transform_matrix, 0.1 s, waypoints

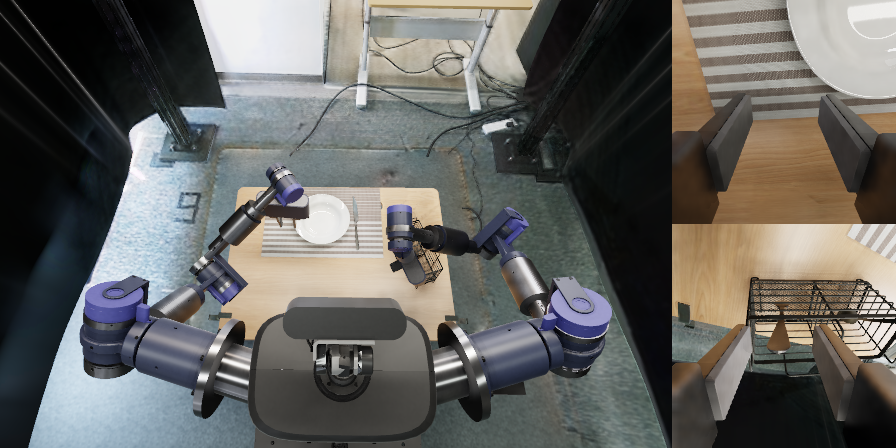R 306 -222 201, 22 -28 -94, 92 38 10, 38. L 477 176 133, 0 0 -100, -9 -100 0, 40. Camera -130 15 1315, 46 0 -89, 1 -100 1
right matrix: -0.325 0.920 0.221 0.306 0.883 0.379 -0.277 -0.222 -0.338 0.105 -0.935 0.201; gripper: 0.038
left matrix: 0.996 -0.086 0.000 0.477 -0.086 -0.996 0.003 0.176 -0.001 -0.003 -1.000 0.133; gripper: 0.040

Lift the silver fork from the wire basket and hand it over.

right matrix: -0.313 0.925 0.214 0.307 0.888 0.365 -0.281 -0.225 -0.338 0.102 -0.936 0.197
left matrix: 0.995 -0.103 -0.002 0.476 -0.103 -0.995 0.000 0.176 -0.002 0.000 -1.000 0.133
